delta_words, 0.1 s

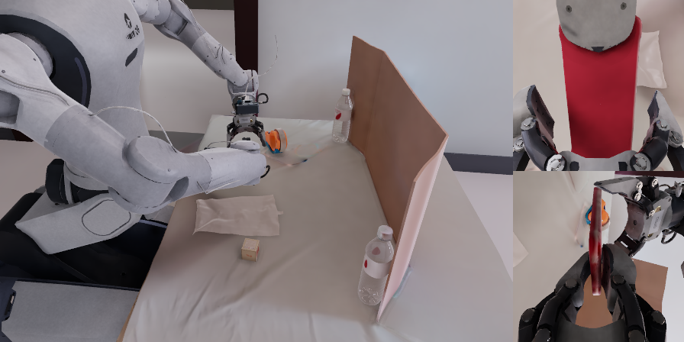R -31 621 995, -3 42 91, 0 -91 42, 11. L -32 641 1043, 6 60 -80, -100 4 -5, 114. Camera 827, 0 57 82, 100 0 0

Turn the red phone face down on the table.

R right 0 close 11 L right 0 close 42
